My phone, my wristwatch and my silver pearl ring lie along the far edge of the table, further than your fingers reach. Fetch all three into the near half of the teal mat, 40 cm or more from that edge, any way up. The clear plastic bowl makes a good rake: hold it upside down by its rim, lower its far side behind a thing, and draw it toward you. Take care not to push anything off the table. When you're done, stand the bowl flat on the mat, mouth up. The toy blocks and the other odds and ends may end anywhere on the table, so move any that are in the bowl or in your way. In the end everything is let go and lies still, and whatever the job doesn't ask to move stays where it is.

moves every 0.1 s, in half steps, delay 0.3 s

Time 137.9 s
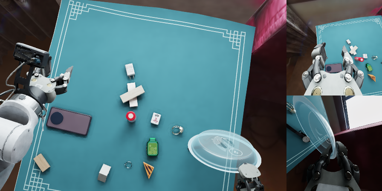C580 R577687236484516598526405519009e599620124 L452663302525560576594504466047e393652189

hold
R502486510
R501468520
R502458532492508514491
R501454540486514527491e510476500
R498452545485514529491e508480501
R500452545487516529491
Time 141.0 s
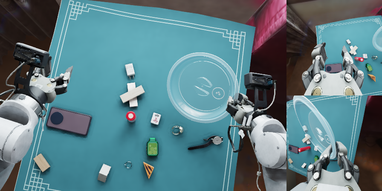C580 R574695284480578559596528496009e594649169 L452663302525560576594504466047e393652189

R495540519483520529491
R495542517483520529491
R496542515481518532491
R498542514481518532491
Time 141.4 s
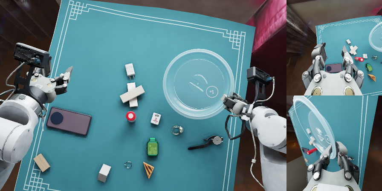C580 R572706286469580551586546479009e588653175 L452663302525560576594504466047e393652189

R498542514483520529491
R496544513483520529491
R498548511489512520491
R500546512495506509491
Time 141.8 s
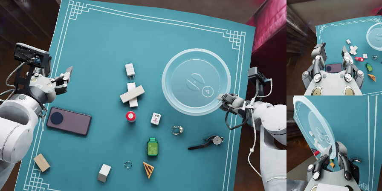C580 R570715286459580545573558463009e584655181 L452663302525560576594504466047e393652189

R500538510
R499530508
R501524508
R501520508
